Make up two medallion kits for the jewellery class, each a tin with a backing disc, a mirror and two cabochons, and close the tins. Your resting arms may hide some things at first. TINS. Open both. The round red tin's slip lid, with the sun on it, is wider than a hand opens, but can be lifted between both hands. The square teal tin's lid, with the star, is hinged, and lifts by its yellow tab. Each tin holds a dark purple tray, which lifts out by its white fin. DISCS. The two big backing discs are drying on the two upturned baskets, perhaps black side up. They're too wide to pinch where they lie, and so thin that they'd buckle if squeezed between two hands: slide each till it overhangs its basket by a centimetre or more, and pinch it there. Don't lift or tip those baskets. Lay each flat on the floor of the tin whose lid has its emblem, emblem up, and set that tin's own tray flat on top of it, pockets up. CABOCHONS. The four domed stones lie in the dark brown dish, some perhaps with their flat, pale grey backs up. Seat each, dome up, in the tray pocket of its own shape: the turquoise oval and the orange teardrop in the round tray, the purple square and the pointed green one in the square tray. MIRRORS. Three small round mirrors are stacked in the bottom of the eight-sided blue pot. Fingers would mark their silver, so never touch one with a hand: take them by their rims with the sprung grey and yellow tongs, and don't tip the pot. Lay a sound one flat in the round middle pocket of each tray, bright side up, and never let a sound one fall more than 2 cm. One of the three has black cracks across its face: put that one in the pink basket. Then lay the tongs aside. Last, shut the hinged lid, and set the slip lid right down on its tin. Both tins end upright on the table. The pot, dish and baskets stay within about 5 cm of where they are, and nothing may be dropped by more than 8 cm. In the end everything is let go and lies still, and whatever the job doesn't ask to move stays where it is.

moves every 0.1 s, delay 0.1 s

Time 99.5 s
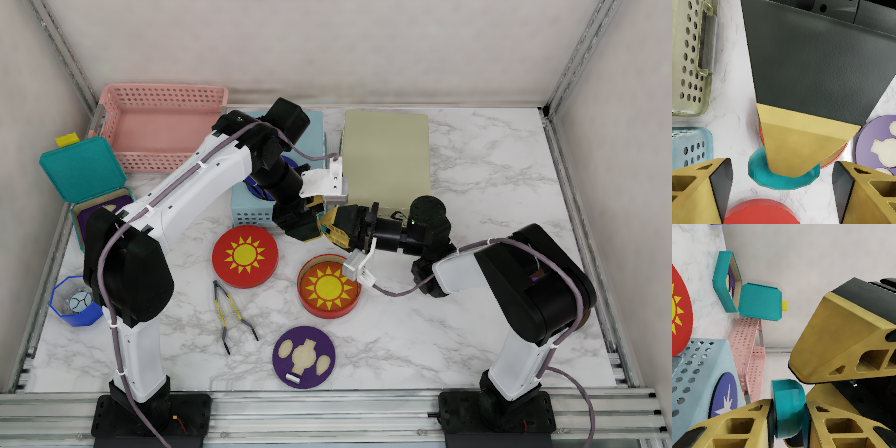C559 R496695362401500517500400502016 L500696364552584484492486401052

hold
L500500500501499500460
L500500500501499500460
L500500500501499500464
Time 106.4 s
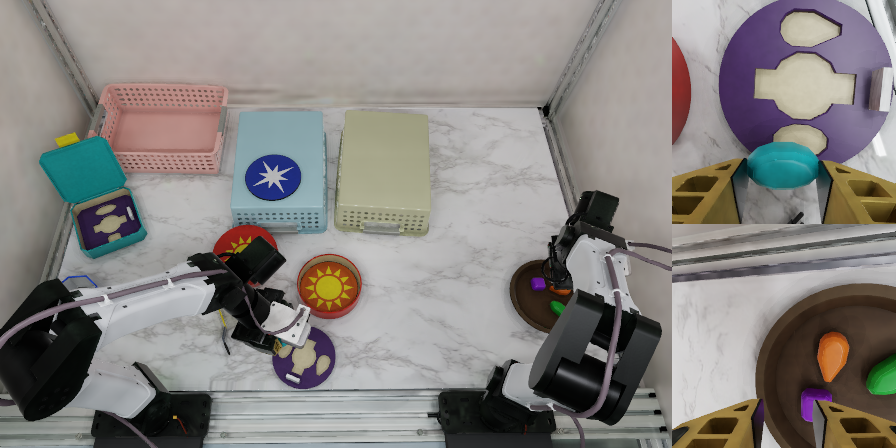C559 R619719357533591525497527404028 L482731322540590484460501408036

R507513481488508501500
R501506483491503501500
R501504484491501500500
R500504484491501500500
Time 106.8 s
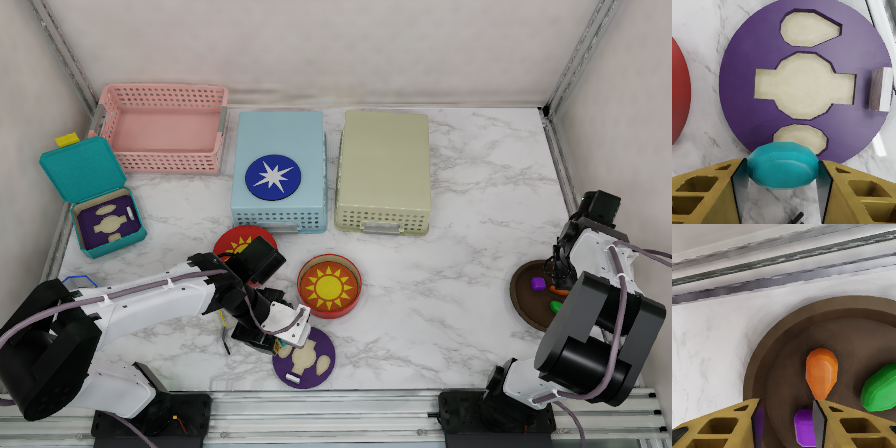C559 R621722356534592519489524403028 L482731322540590484460501408036

R500504484491501500500
R500504485491501501500
R500504484491501501500
R499504485492500501500
R499502487493500501500
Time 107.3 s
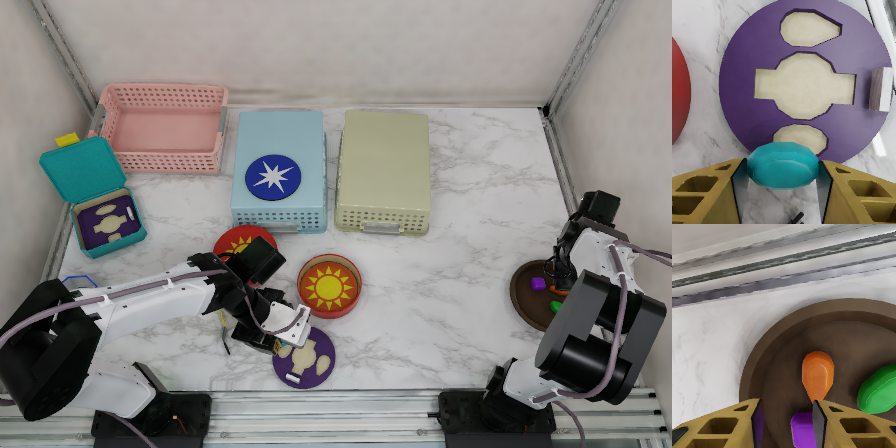C559 R622722355535592517488522403028 L482731322540590484460501408036

R499501491495500501500
R499500494497500501500
R499501497
hold
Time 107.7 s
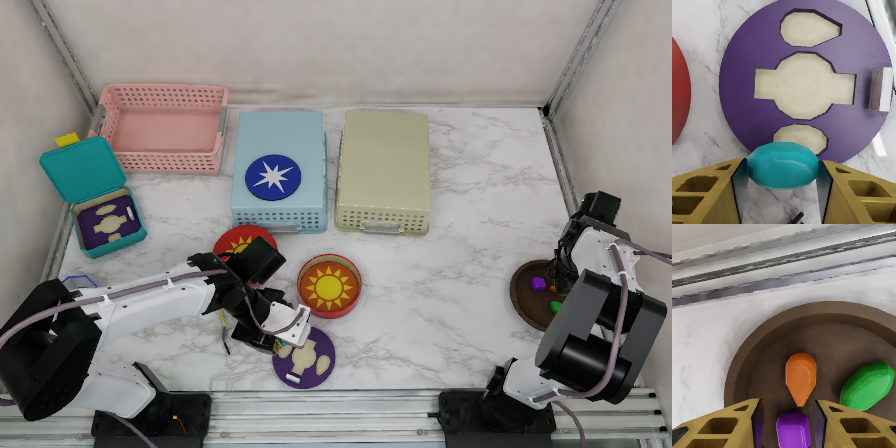C559 R622723353534593512487518402028 L482731322540590484460501408036

hold
hold
hold
L501506498502501498490
L503512496503502497490
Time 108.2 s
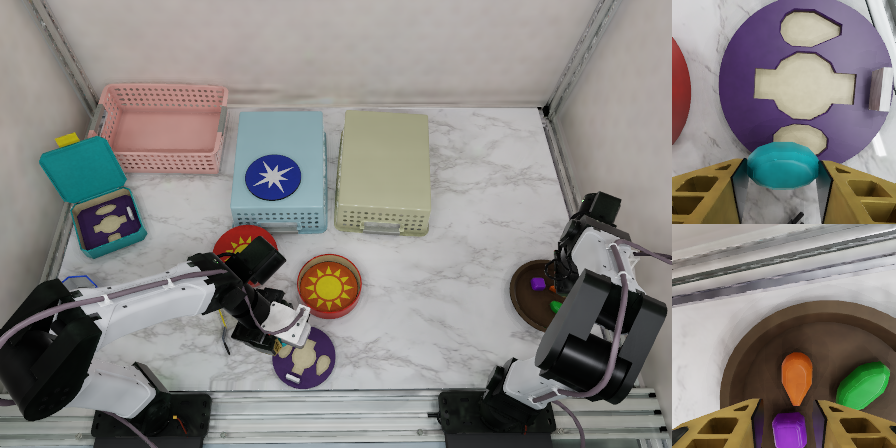C559 R622723352534593512487517402028 L482732322540590484460501408036

L504515495503502497490
L508511499505502495490
L509506504504501496490
L507504505503500497490
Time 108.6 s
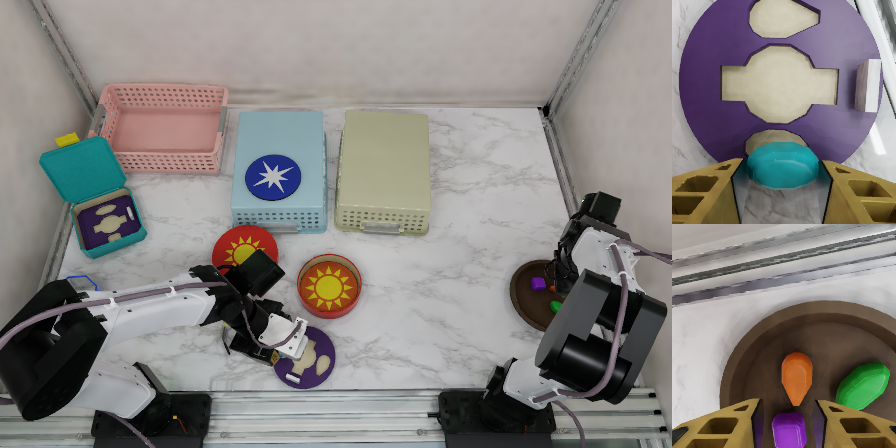C559 R622723352534593512487517402028 L481737318539590483458501409036

L506502506
L505501505
L504501504
L503500504
